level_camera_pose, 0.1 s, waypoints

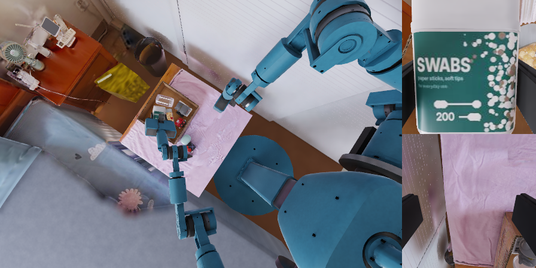R 110 893 211, 0 100 8, -55 7 -83, 72. L -227 973 143, -26 74 62, 92 39 -8, 62. Camera 1052, 0 100 5, 100 0 0
R527723303500600508445507417072 L443743286474574562592539492062

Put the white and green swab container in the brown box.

R527723303500600508445506417072 L440746285473573563591541491050
